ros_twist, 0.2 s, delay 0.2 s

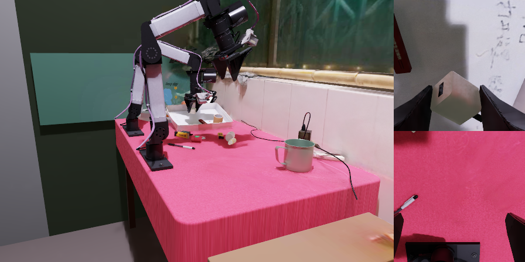R 273 -275 300, 45 0 -89, -1 -100 0, 87. L 302 155 101, 1 -1 -100, -100 -6 -1, 38. Camera -227 -1187 357, 37 90 -25, 93 -38 0

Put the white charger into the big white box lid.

right_twist: {linear: {x: 0.000, y: 0.000, z: 0.000}, angular: {x: 0.00, y: 0.00, z: 0.00}}
right_gripper: {position: 0.087}
left_twist: {linear: {x: 0.002, y: 0.040, z: -0.128}, angular: {x: 0.04, y: 0.05, z: 0.04}}
left_gripper: {position: 0.000}
